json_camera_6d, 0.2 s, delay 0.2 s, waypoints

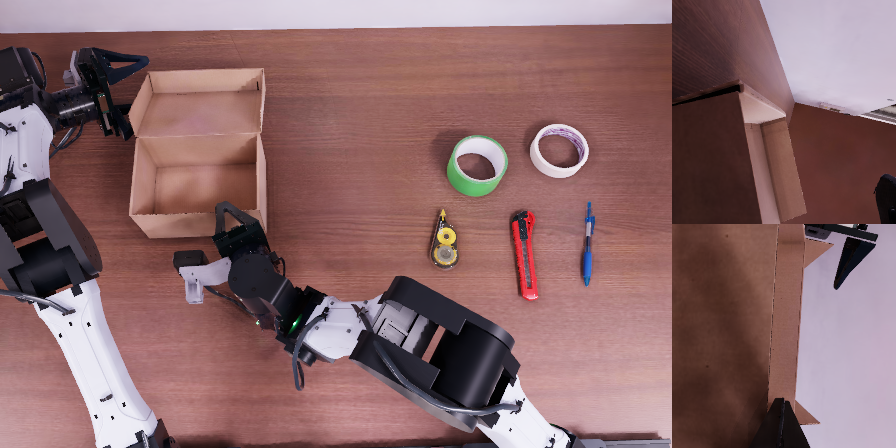R -164 -22 854, -47 -75 46, -6 -50 -87, 0. L -306 -223 941, 84 -38 39, 11 -58 -81, 92. Camera 897, 0 -36 -93
{"right": {"position": [-0.164, -0.022, 0.854], "rotation": [-0.879, 0.439, -0.187, -0.064, -0.496, -0.866], "gripper": 0.000}, "left": {"position": [-0.306, -0.223, 0.941], "rotation": [-0.533, -0.719, 0.446, 0.106, -0.580, -0.808], "gripper": 0.092}}

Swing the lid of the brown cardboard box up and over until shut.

{"right": {"position": [-0.158, -0.020, 0.864], "rotation": [-0.891, 0.422, -0.169, -0.077, -0.506, -0.859], "gripper": 0.000}, "left": {"position": [-0.296, -0.228, 0.900], "rotation": [-0.456, -0.883, 0.110, 0.271, -0.255, -0.928], "gripper": 0.093}}
